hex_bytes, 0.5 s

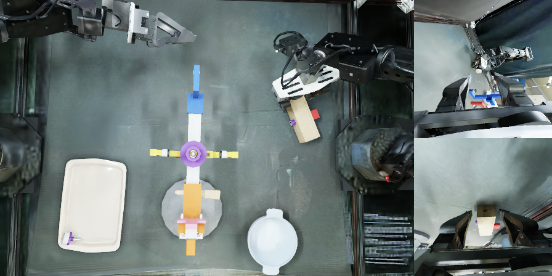R 263 677 141, 8 97 -23, 94 0 34, 66. L -15 509 228, 96 27 -1, 25 -91 -34, 56. Camera 699, 5 100 7, 100 -5 0

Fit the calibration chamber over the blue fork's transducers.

7FC7F68078108058069CF8008008008008008002E3
